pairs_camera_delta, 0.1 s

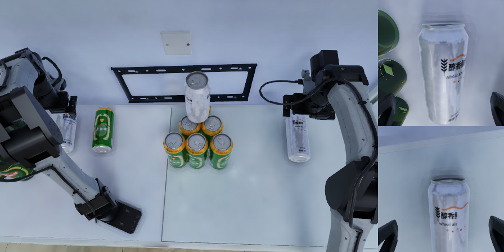R 359 -37 769, 7 29 95, 99 8 -9, 98. L -444 -37 813, -12 49 86, 99 -4 17, 98. Camera 787, -5 -47 -88

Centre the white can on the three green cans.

R: position x=+5 y=+27 z=-11 rotation rx=-6.3 ry=+0.1 rz=+0.7 grip=+1 | L: position x=+0 y=+0 z=+0 grip=+1
